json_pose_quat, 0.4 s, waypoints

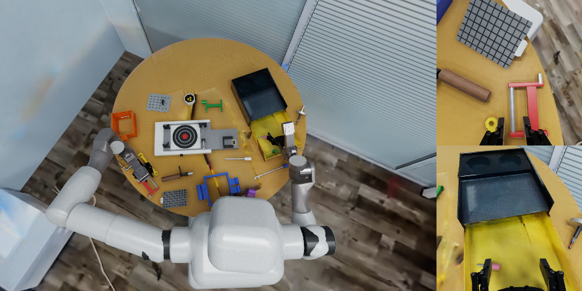R 461 -236 97, 79 11 -61, 15 -99 1, 70. L 277 371 43, -40 -29 -87, -63 77 3, 26. Camera 38 52 1227, 31 -1 -95, -2 -100 0
{"right": {"position": [0.461, -0.236, 0.097], "rotation": [0.027, -0.893, -0.071, -0.443], "gripper": 0.070}, "left": {"position": [0.277, 0.371, 0.043], "rotation": [0.246, 0.328, -0.909, 0.073], "gripper": 0.026}}

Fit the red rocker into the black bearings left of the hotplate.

{"left": {"position": [0.271, 0.367, 0.026], "rotation": [0.242, 0.328, -0.910, 0.074], "gripper": 0.021}}
